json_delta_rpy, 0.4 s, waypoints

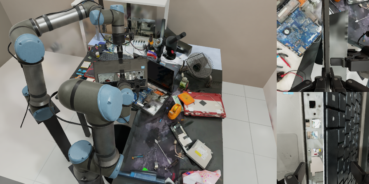R 464 -43 239, 51 74 -44, -26 -36 -90, 87. L 497 2 341, -20 -29 -94, -54 -76 35, 8. Camera -89 -786 1112, 46 50 -73, 73 -68 0

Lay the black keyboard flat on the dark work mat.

{"right": {"position": {"x": -6.9, "y": -11.1, "z": 13.8}, "rotation": {"roll": -13.6, "pitch": 9.0, "yaw": -0.8}, "grip": 0.63}, "left": {"position": {"x": 0.0, "y": -1.4, "z": 0.3}, "rotation": {"roll": 0.0, "pitch": 0.3, "yaw": 0.0}, "grip": 0.00}}
